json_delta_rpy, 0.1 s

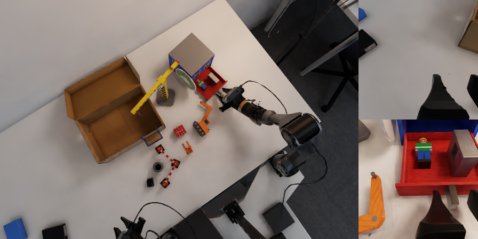R 407 -266 32, 80 14 -58, 17 -99 -1, 36. L 189 373 208, 72 32 -62, 40 -92 -2, 35. Camera 270 65 1088, 13 -9 -99, -56 -83 0

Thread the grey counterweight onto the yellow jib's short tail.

{"right": {"position": {"x": -10.3, "y": -1.7, "z": 6.9}, "grip": 0.37}}
